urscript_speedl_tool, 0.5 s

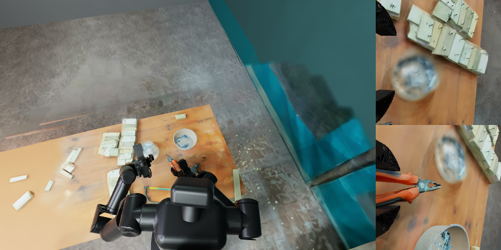R -45 1411 536, -45 65 62, 81 0 59, 55. L -262 1294 541, -22 80 56, 93 0 37, 85. Camera 1473, 2 85 53, 100 -2 0

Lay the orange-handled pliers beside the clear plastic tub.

speedl(in_tool([0.099, 0.171, -0.067, -0.20, -0.01, 0.18]), a=5) # right
rq_move(220) # right
speedl(in_tool([0.000, 0.000, 0.000, 0.00, 0.00, 0.00]), a=5) # left
rq_move(48) # left
